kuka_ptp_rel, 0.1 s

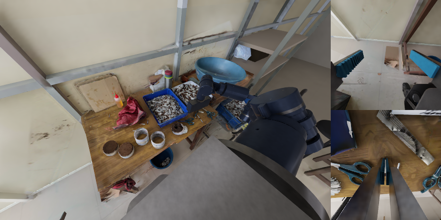R joints 127 -38 47 102 62 -97 -133, 392 -544 15, -1 1 -100, -20 -98 0, 3. L joints -49 -92 104 -120 24 36 -19, 414 424 -108, 72 -1 -69, 0 -100 1, 92. Torso joints 557. Base. Head -38 50. Camera 139 -50 656, 51 -41 -76, -62 -78 1

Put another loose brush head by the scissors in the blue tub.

R: PTP_REL {A1 2.12, A2 0.25, A3 0.70, A4 0.84, A5 1.71, A6 -2.67, A7 0.61}
R: GRIP(0.0)
